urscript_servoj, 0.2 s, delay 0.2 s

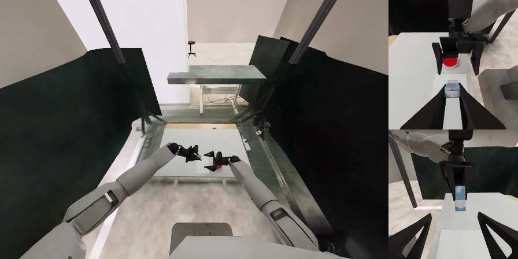R joints -13 -16 24 60 -22 23 76, 521 -19 127, 2 100 1, 100 -2 0, 89. L joints 29 37 -55 -81 18 6 53, 535 30 149, -1 -82 -57, -100 1 0, 23. Torso joints -309. Base. Camera 160 62 876, 67 0 -75, 0 -100 0
servoj([-0.2230, -0.2838, 0.4245, 1.0532, -0.3799, 0.3998, 1.3302]) # right
rq_move(2) # right
servoj([0.5039, 0.6470, -0.9603, -1.4199, 0.3059, 0.0984, 0.9221]) # left
rq_move(191) # left
set_torso([-0.309])
set_base([0.000, 0.000, 0.0000])

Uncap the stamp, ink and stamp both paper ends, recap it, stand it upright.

servoj([-0.2242, -0.2784, 0.4268, 1.0471, -0.3771, 0.4020, 1.3285]) # right
servoj([0.5018, 0.6466, -0.9611, -1.4198, 0.3066, 0.1049, 0.9199]) # left
rq_move(255) # left
set_base([0.000, 0.000, 0.0007])
